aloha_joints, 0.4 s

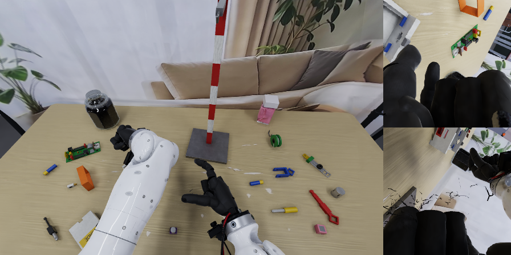R joints -104 -69 58 -97 -23 -6 -20, 385 -6 117, 27 96 7, -95 26 20, 97, tips -39 -76 210, -22 -215 207, -4 -128 129, 4 -129 100, 23 -132 101. L joints 68 -100 -77 -70 146 18 -60, 528 229 94, -9 27 -96, 73 67 12, 21, tips -11 146 193, -1 166 184, -21 139 96, -6 135 87, 10 128 81. Camera 161 -12 621, 68 1 -74, 0 -100 -1
[1.189, -1.739, -1.345, -1.218, 2.542, 0.319, -1.049, 0.22, -0.011, 0.146, 0.193, -0.001, 0.166, 0.184, -0.021, 0.139, 0.096, -0.006, 0.135, 0.087, 0.010, 0.128, 0.081, -1.813, -1.213, 1.016, -1.685, -0.402, -0.102, -0.357, 1.00, -0.039, -0.076, 0.210, -0.022, -0.215, 0.207, -0.004, -0.128, 0.129, 0.004, -0.129, 0.100, 0.023, -0.132, 0.101]

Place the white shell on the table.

[1.115, -1.780, -1.364, -1.109, 2.526, 0.382, -1.149, 0.21, -0.012, 0.145, 0.193, -0.002, 0.166, 0.184, -0.021, 0.139, 0.096, -0.006, 0.135, 0.087, 0.010, 0.128, 0.081, -1.813, -1.213, 1.016, -1.685, -0.402, -0.102, -0.357, 1.00, -0.039, -0.076, 0.210, -0.022, -0.215, 0.207, -0.004, -0.128, 0.129, 0.004, -0.129, 0.100, 0.023, -0.132, 0.101]
